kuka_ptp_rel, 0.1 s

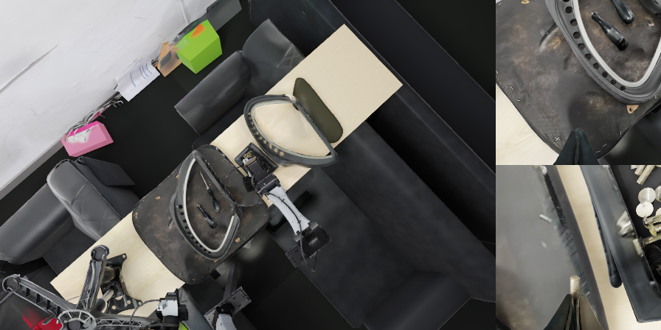R joints 0 107 81 -49 -14 16, 406 -192 90, 26 24 -94, -22 -93 -30, 4. L joints 39 70 83 -89 42 68, 228 271 285, 56 -40 -72, -57 -82 1, 0. Camera 373 -160 1466, 6 -5 -100, -60 -80 0

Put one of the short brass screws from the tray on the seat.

R: PTP_REL {A1 0.82, A2 -1.38, A3 -2.68, A4 1.33, A5 -1.26, A6 0.43}
R: GRIP(0.0)
